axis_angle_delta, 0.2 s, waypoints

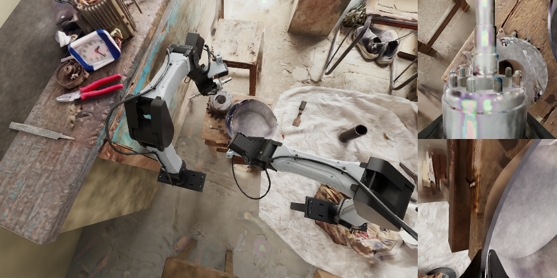R 188 37 62, 44 8 -90, 89 12 44, 5. L 385 245 148, 20 -32 -93, -81 -58 2, 54. Camera -24 87 797, 27 17 -95, 22 -97 -11

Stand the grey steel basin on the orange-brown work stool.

right position: -0.3 -0.5 -1.2; rotation: -0.38 0.92 -0.04 1.0; gripper: 0.0
left position: 0.0 0.0 0.0; rotation: 0.14 0.43 -0.89 0.1; gripper: 1.3
